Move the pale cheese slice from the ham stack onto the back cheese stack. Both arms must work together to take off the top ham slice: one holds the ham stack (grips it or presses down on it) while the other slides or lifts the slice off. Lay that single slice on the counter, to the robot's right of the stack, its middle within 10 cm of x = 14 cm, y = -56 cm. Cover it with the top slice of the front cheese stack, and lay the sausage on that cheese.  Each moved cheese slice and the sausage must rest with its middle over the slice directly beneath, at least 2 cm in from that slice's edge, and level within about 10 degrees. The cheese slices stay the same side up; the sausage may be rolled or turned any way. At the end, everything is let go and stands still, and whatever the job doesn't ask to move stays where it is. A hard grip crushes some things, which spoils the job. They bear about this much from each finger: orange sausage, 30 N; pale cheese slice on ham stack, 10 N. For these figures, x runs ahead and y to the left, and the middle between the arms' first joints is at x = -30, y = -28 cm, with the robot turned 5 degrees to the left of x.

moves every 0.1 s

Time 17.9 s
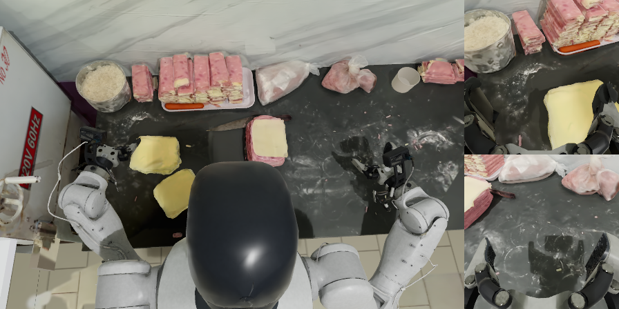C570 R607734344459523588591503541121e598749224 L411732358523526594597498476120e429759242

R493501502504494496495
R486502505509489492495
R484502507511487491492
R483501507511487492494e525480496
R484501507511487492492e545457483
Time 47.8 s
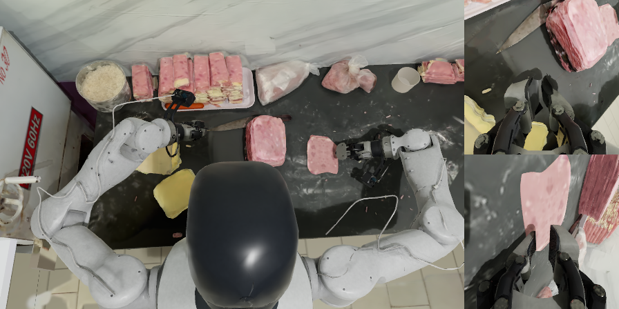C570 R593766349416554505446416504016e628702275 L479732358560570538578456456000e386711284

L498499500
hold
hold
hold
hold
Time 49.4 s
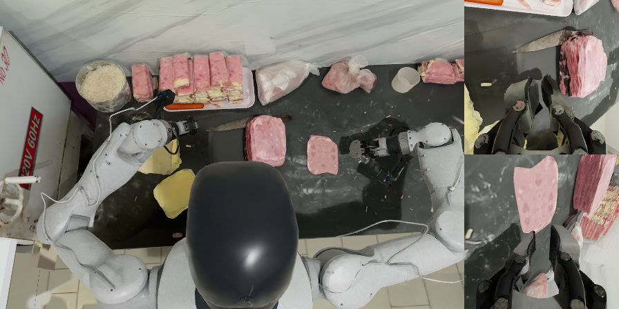C570 R599753346420560504440420505019e630693270 L471737366552569550580440500000e387718280

R474474492501499497500 L493506508495488496500
R471474492502499498500 L495506507496489496500
R470477492501499498500 L494505508496489496500
R469478491501499497500 L494506507496489495500
R480485494 L496503505497493497500
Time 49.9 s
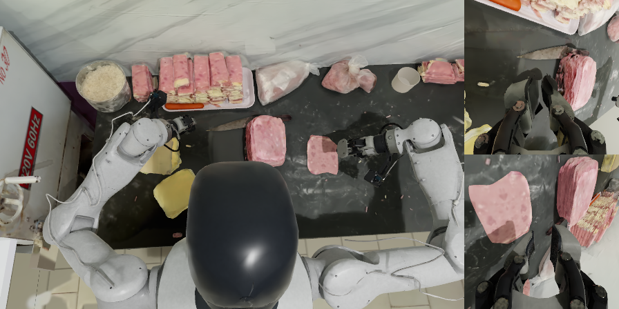C570 R585742343424564504436424505021e632694261 L469739369547570554573435520000e388720280

R478487494502498499500 L493506505497493499500
R472489493501497498500 L492505508497490498500
R466486490501496497500 L490507509496489498500
R479491494500497498500 L493504506498493500500
R478494494501496498500 L493504505498493499500
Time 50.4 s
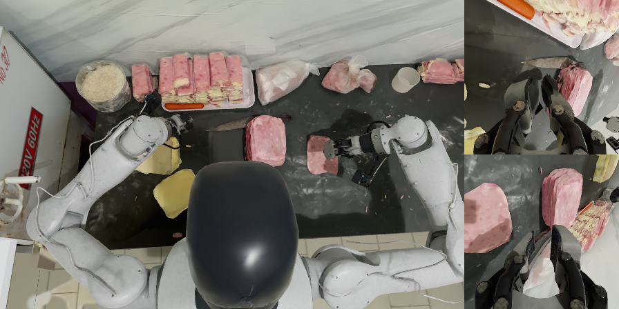C570 R573737340426567501433426501021e632694261 L466741372542571557566433534000e384710282

R471496493501495497500 L493505506496491497500
R463495490501493497500 L491507508495489497500e498488504
R477496494500495498500 L494504506498493499500
R477499494500494499500 L494504506498493499500
R470501493501493498500 L494505506496491497500
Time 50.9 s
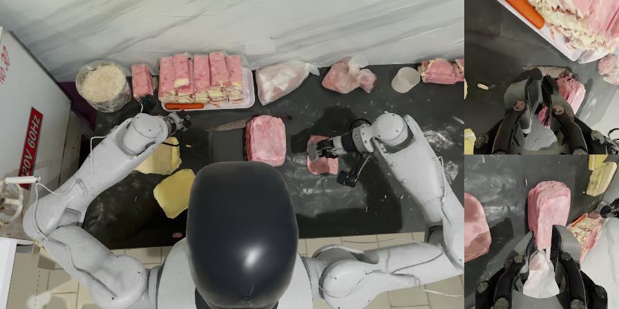C570 R559736337429570495430428494021e631691265 L463743375537573558556433548000e384707283

R463502490501491497500 L493506507496490497500
R475501492500494498500 L495504505498493498500
R475501493500494498500 L496505505497493498500
R469502493500493498500 L494505506496490497500e501493505
R463502490500491497500e490497524 L493505508496489497500e501492505
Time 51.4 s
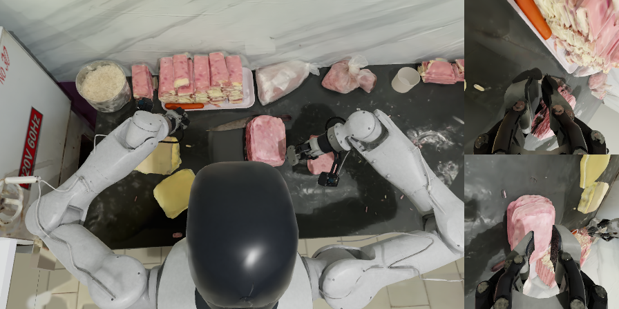C570 R543736334433573487429431484021e628687274 L460745378532575558543434561000e385707284

R476502492500494498500e493501516 L494503506498493499500
R475502492500494499500 L495504506498493498500
R470502492500493498500 L495505506497491497500
R463502490501491497500 L493506507496489496500e501490506
R475502493500494498500 L496504505497493497500e499484505
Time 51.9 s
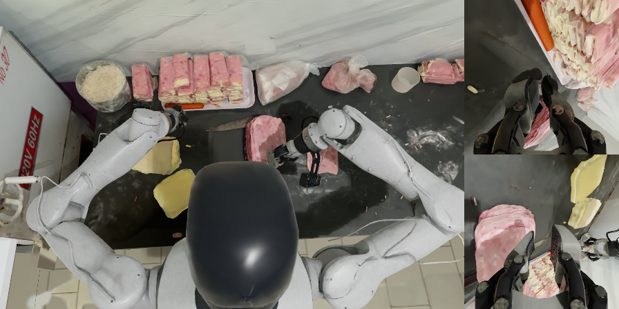C570 R529737331437575480429434475021e622685285 L458747381528577558529436571000e386706286

R475502493500494498500 L492503506498493500500
R470502493500493498500 L492504507497490498500
R464501491501491498500 L493506508496489497500
R476502494500495498500 L495504506497493498500e502491505
R476502494500495498500 L498501503499497499500e499487503
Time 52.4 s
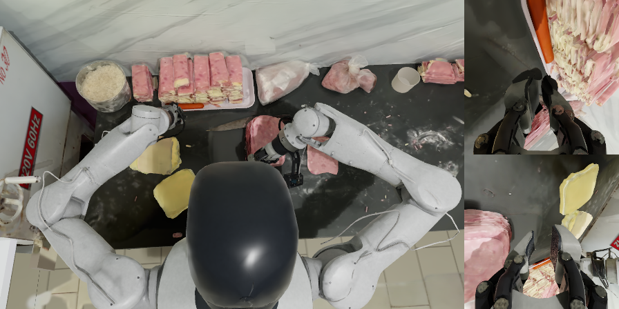C570 R515737328442577474430437467021e614682296 L455749384522579557517439577000e387703288

R470502494501493498500 L498500501
R464502491501491497500e471501527
R476502494500495498500e480504518
R475504495500495498500
R469507496501495497500 Le499490501
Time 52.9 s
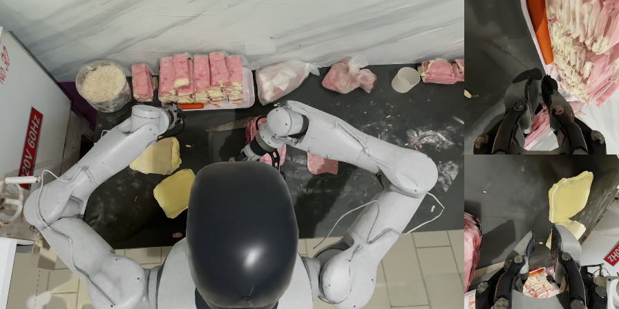C570 R500739326448580470432440458021e603681306 L455749384522579557516439577000e387701289

R463507494501494497500 Le499488501
R479505496500496498500
R480508499501497498500
R473512500502498497500
R469514498502497497500
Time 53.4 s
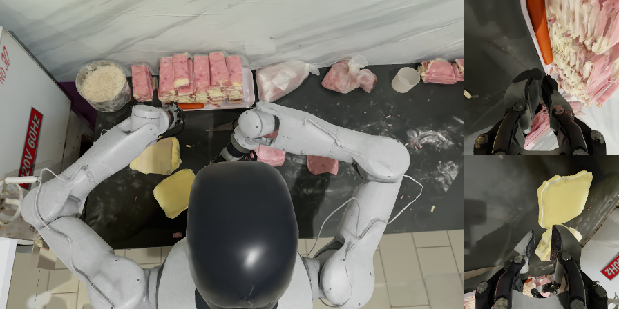C570 R486742325454583469432444452021e589681314 L455749384522579558517439577000e386698289

R481509498501498498500 Le499489501
R486509500501499498500 Le499489501
R486511502501500497500e484508506
R486511501e484509506
R488508499
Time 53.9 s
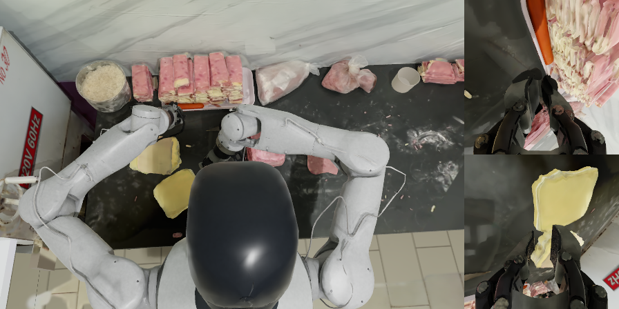C570 R478747326457585469431447451021e580683318 L455749384522579558517439577000e386696289

R491506500501500499500
R493506500
R494505500 Le500491501
R495505501500500499500 Le500491501
R495505501
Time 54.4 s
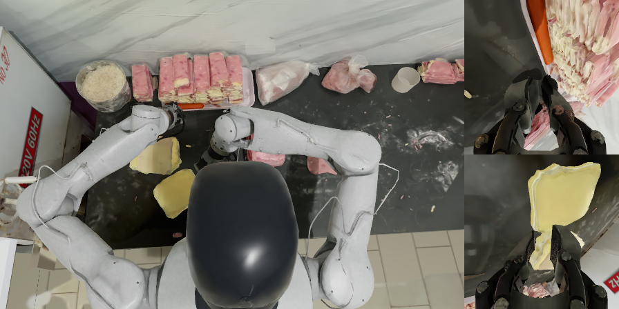C570 R475749326458586470430449450021e576683319 L455749384522579558517439577000e386694289

R495506500500500498500
R497505500
R499502500
hold
hold
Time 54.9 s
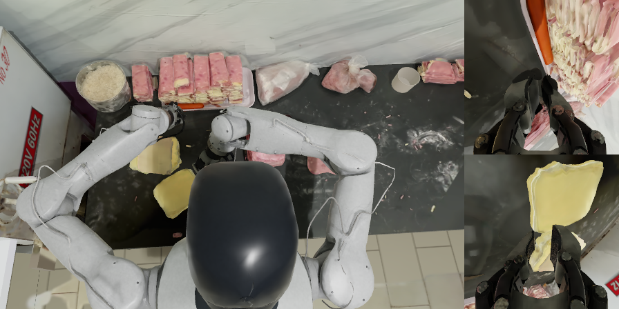C570 R474750327459586470430450450021e574684319 L455749384522579558517439577000e386694289

hold
hold
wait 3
R499515501498500504500
R497530503495500507500
R499526502495500505500
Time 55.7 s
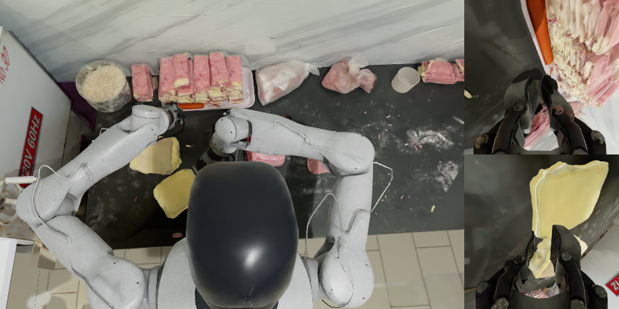C570 R473757327455583467433444451021e574689319 L455749384522579558517439577000e386693289

R498522501496500504500
R495523501496500506500
R494522497497501504500
R492515494
R491508493
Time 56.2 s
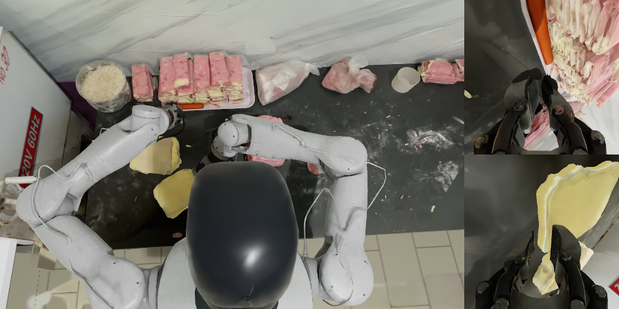C570 R470765326450579464436438454021e574696320 L455749384522579558517439577000e386693289

R493508494
R496509497
R498509498
R499506499
R500504499
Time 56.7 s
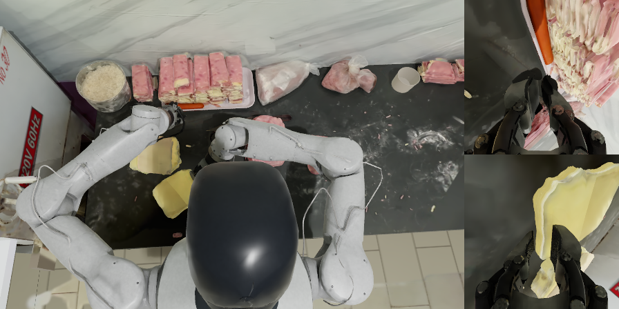C570 R468768325449578464437438454021e572698320 L455749384522579558517439577000e386693289

R502504501
R504504502
R506504504
R508504505
R510504507
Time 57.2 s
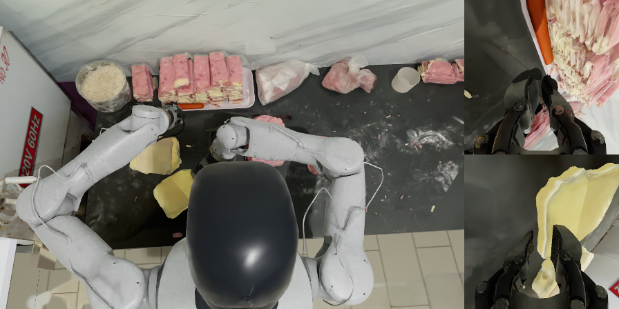C570 R469768326449578463437437454022e573698320 L455749384522579558517439577000e386693289

R511503508
R511503509
R510503509
R509504508
R508503507
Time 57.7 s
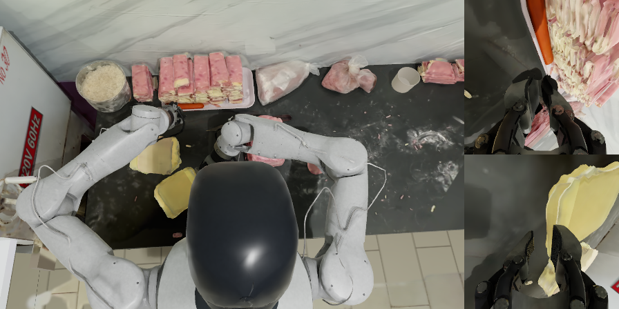C570 R473768328449578463437437454022e575698319 L455749384522579558517439577000e386693289

R508503507
R508503507
R506502505
R504502503
R503502502
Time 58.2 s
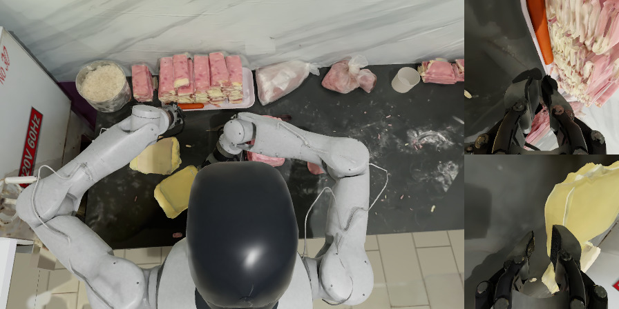C570 R474768330449578464437438454021e576697319 L455749384522579558517439577000e386693289

R503502501
R502502501
R502502501
R501502501
R501502501
R501502501
R501502501
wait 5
R501499501
R501495501499500501500
R501493501
R500490501498500503500
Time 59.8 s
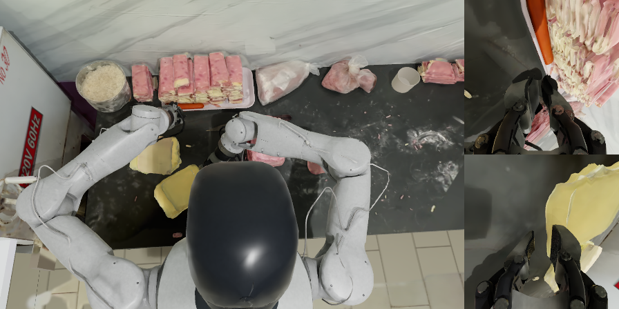C570 R476767330449578463437437455021e576697319 L455749384522579558517439577000e386693289

R494491497498500504500
R490495494498500504500
R487498491497500504500
R487497490497499504500
R489498492498500503500
